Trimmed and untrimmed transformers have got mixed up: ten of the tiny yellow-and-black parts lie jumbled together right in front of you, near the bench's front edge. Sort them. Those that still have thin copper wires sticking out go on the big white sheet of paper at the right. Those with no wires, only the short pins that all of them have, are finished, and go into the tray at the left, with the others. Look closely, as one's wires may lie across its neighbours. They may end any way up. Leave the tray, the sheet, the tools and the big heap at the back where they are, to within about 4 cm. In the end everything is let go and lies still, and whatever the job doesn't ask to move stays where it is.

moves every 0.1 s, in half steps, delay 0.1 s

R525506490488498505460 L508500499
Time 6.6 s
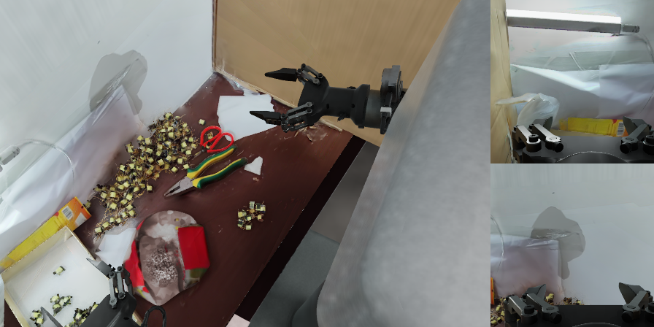C563 R506652367409523533534498594090e659594331 L433660285423531556560502580089e563632192

R548512480473496508460 L516500495
R589524467460494503460 L531500491
R614520457452492500472 L541500489e523460466
R631512449455494488484 L551500486e526450458
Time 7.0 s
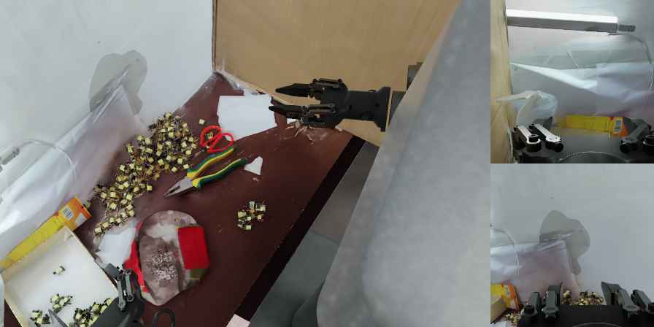C563 R517652362406523525531523592045e661579333 L437660283423531556560502580089e566629190

R635500443460496479493e491300513 L557500489
R631480439464496473500e464286493 L559502487
R631470447468498469500 L559500485
R629462448471496465500 L559502485e533438471
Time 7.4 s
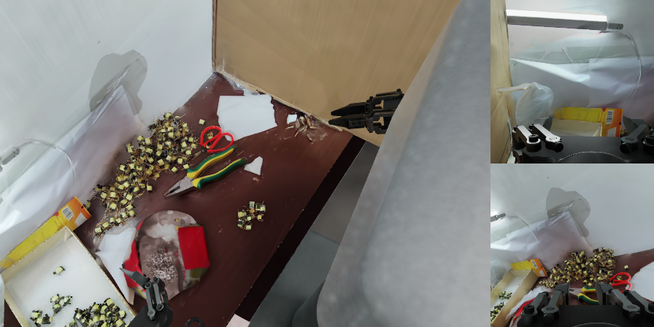C563 R542649351409540514532544584034e657541337 L448660280423531556560502580089e573619184

R627458446473494464500e379298478 L557500485e525436468
R625450448475492462500e352314468 L553502488
R626442460477494460500 L547502488
R620434456475488460500 L535500491
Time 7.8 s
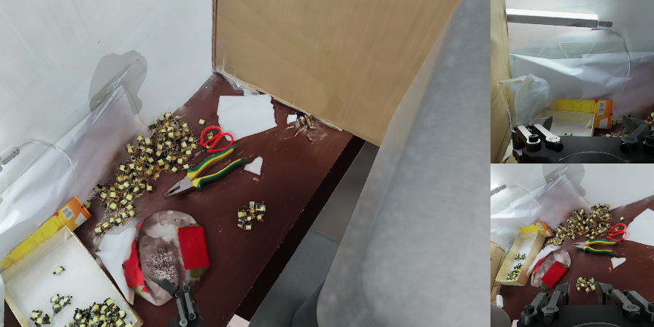C563 R565638340420560499539553576034e634504336 L458660278423531556560502580089e578608179

R614426457475484460500 L525500494
R587418473481476464500 L510498497e495486486
R559410487486470471500 Le487494485
R493422517497462492500
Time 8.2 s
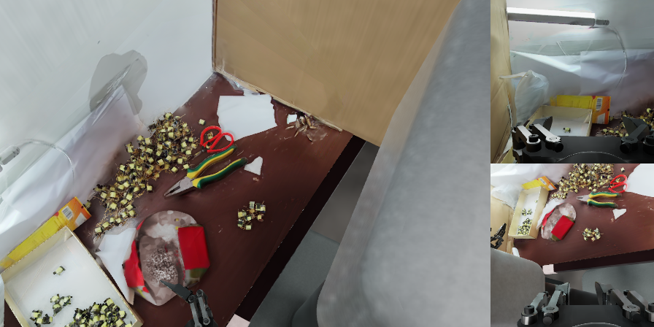C563 R582622333436574479541556572034e598483339 L462660276423531556560502580089e580603177

R440434545503458508500e398488500
R402448550506456523500e452496492
R390458547508456527500
R384460541513452531500
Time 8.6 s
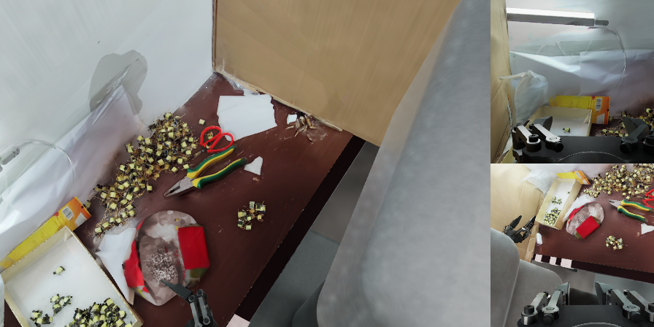C563 R572610340438571466520556580034e579480338 L462660276423531556560502580089e579603176

R389458533517450532500e577506466
R404454520523448532500e606512451
R412450515531446535500
R430450502533448533500
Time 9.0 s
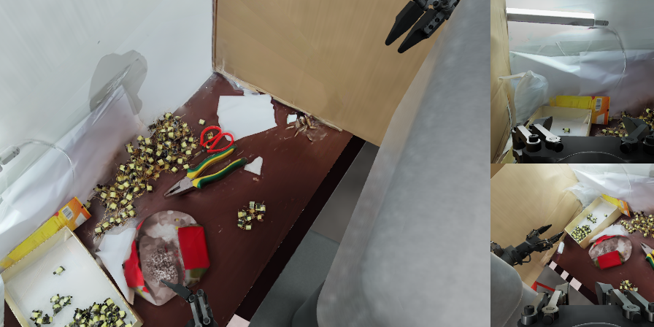C563 R548600348438561451475544586034e592482332 L462660276423531556560502580089e579603176

R442452493531450533500e604532475
R453452486533454533500e628544478
R453446484533454539500
R462448479533454539500
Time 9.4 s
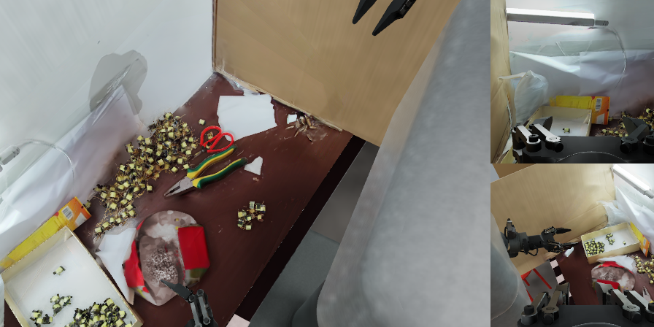C563 R537591346442560444440515578034e610487328 L462660276423531556560502580089e579603176

R468452475531456539500e611564515
R472454472531458543500e628582529
R470446469528456548500
R475446466526458548500
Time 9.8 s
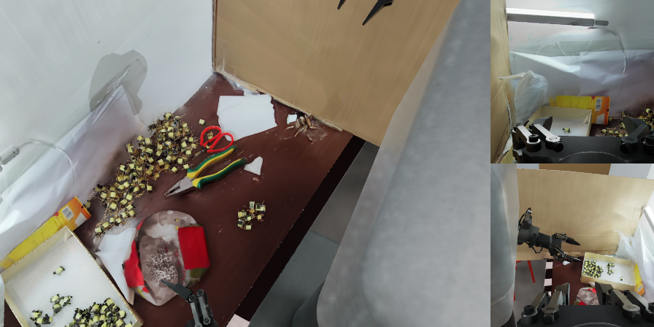C563 R531582342444556440420480556034e630499330 L462660276423531556560502580089e579603176

R479448466524460548500e591594564
R481450464520462548500e593614584
R479444460518460554500
R485446461514462553500
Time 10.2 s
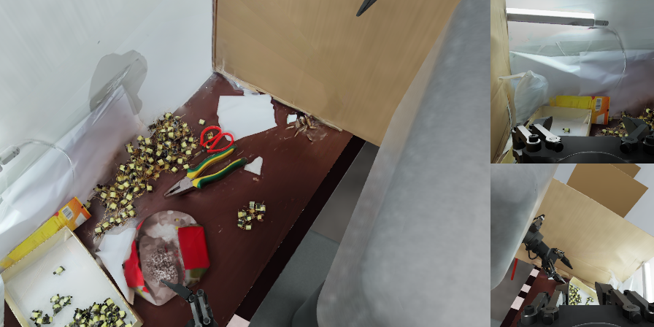C563 R527573335444548433421446527034e645516342 L462660276423531556560502580089e579603176

R487450463510464551500e544640624
R489454467506468545500e530640623
R491458469503474538500
R496476482500486522500
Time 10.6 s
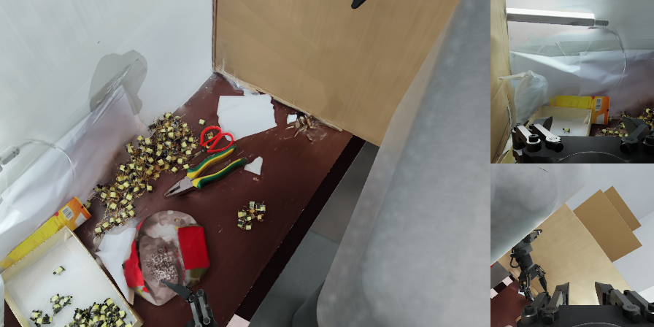C563 R524565329446536424438422506034e652537361 L462660276423531556560502580089e579603176

R501490492499494508500e500532526
Re499516512
hold
hold
